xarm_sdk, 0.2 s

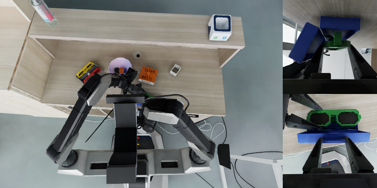R 236 -86 76, 73 -19 -66, -27 -96 -1, 44. L 313 -64 46, -25 -68 -69, 96 -27 -8, 46. Camera 30 -49 1002, 30 0 -95, -2 -100 -1
right.set_servo_cartesian([236.3, -86.3, 76.5, -179.0, -48.9, -16.3])
right.set_gripper_position(351)
left.set_servo_cartesian([312.5, -64.4, 45.8, -173.2, 46.0, 79.2])
left.set_gripper_position(367)

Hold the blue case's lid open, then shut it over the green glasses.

right.set_servo_cartesian([235.9, -87.5, 74.9, -179.3, -48.8, -16.2])
right.set_gripper_position(301)
left.set_servo_cartesian([313.8, -63.9, 39.0, -173.2, 45.9, 79.4])
left.set_gripper_position(0)
